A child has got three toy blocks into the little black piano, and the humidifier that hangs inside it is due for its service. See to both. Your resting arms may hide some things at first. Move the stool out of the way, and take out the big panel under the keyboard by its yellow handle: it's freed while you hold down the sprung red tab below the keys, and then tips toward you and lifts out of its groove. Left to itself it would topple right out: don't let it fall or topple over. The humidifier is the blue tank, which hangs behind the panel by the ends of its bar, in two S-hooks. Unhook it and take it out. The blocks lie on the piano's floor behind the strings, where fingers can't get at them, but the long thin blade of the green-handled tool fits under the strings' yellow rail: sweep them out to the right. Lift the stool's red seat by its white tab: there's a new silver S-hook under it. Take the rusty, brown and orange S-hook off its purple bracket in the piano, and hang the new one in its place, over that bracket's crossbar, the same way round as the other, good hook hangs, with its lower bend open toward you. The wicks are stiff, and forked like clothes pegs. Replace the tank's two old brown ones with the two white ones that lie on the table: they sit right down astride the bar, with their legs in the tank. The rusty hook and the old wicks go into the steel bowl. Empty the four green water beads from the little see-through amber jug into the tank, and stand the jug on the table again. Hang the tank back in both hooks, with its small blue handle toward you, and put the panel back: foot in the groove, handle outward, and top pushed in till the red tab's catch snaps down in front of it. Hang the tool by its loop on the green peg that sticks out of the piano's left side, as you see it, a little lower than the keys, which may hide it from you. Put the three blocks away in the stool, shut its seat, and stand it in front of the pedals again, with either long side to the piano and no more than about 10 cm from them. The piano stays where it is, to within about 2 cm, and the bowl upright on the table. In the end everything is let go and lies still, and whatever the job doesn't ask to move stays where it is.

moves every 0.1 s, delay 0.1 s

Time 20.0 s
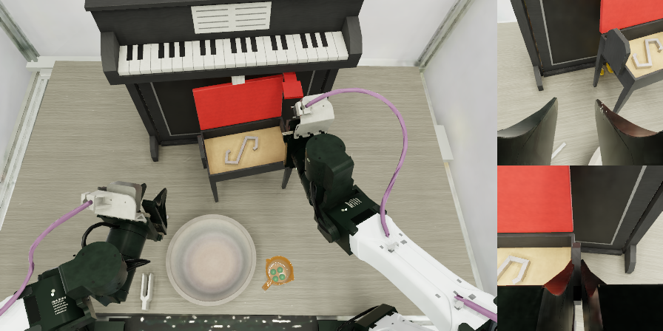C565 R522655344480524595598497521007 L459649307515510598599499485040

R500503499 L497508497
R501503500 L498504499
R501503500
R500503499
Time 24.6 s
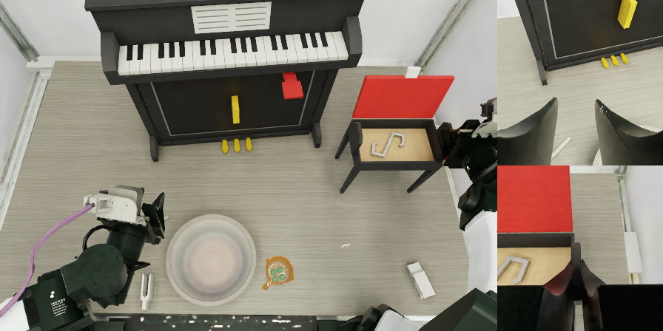C565 R604655345501528596600499500007 L457651307515512598599501485040

R522494528503513499494
R518493523504510499494
R513496517504507499494
R509496512505504499494
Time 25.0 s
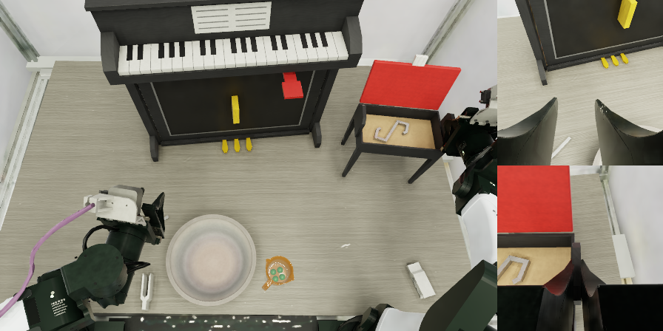C565 R609658352511529595599499489007 L457651307515512598599501485040

R506496509505502498494
R503496508504501499494
R501502506
R500507504
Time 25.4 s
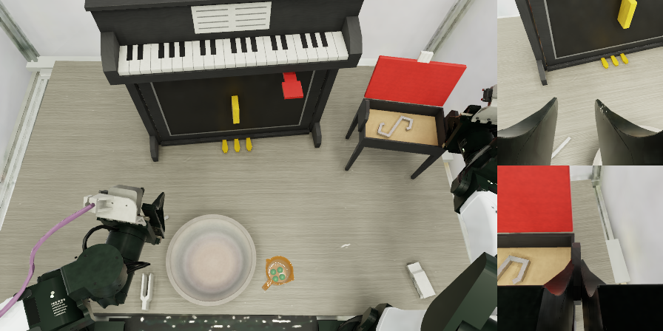C565 R611657354514526596599497486007 L457651307515512598599501485040

R499510504
R498513503
R498510503
R498506503
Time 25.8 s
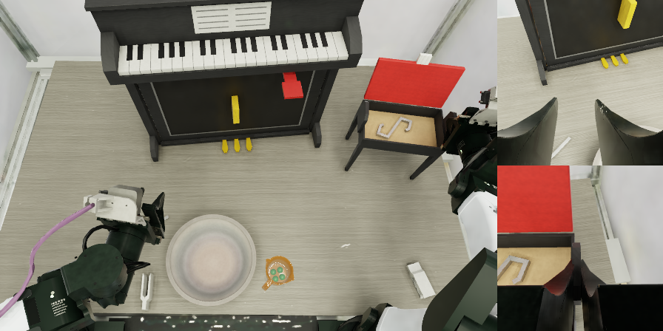C565 R612659354515526596599497485007 L457651307515512598599501485040

R498504503
R498504503
R498504503
R498504502
